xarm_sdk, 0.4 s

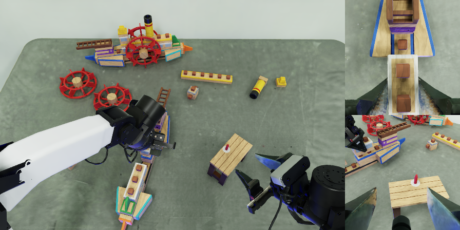R 231 -183 172, 71 55 -44, 61 -79 0, 59. L 335 63 78, 36 -9 -93, -24 -97 0, 31. Camera -7 -8 715, 57 0 -82, 1 -100 0
right.set_servo_cartesian([231.3, -182.7, 172.3, -179.4, -63.6, 37.0])
right.set_gripper_position(570)
left.set_servo_cartesian([334.5, 63.2, 78.3, 179.7, -21.6, -14.0])
left.set_gripper_position(302)

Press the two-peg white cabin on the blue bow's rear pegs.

right.set_servo_cartesian([231.3, -182.8, 172.3, -179.5, -63.6, 37.1])
right.set_gripper_position(577)
left.set_servo_cartesian([334.2, 63.7, 75.0, 179.6, -21.4, -14.2])
left.set_gripper_position(0)
